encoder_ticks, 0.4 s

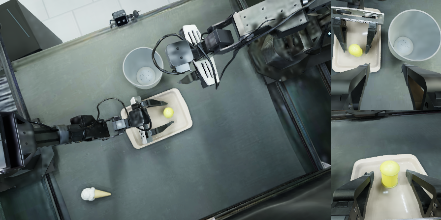R joints -7 28 43 -3 -54 2, 56 25 27, 8 95 -31, 100 -9 -1, 58. L joints -4 -14 34 1 35 -7, -27 86 169, -5 -56 -82, -100 -1 6, 48. Camera 114 -12 744, -10 5 -99, 37 93 1
1965,2367,2533,2015,1435,2067,58,2002,1892,2431,2063,2449,1966,48

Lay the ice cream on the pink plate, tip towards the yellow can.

1964,2357,2527,2011,1436,2067,59,2002,1892,2431,2063,2449,1966,49
